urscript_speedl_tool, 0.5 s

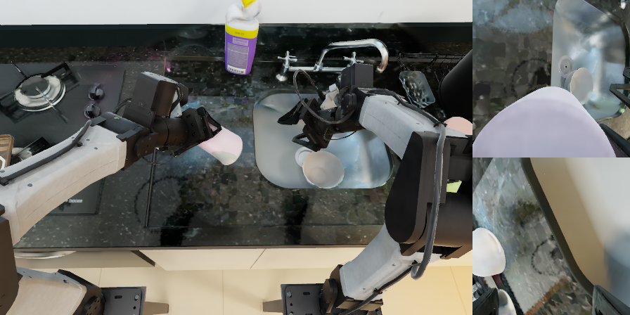R 167 616 397, -59 75 29, 64 66 -39, 65. L -39 573 351, 56 70 43, 75 -65 8, 66. Camera 870, 5 89 45, 100 -5 0

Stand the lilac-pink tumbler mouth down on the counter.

speedl(in_tool([0.041, 0.102, 0.058, -0.68, 0.02, 0.00]), a=5) # right
rq_move(138) # right
speedl(in_tool([-0.046, -0.027, 0.017, 0.63, 0.00, 0.35]), a=5) # left
rq_move(111) # left
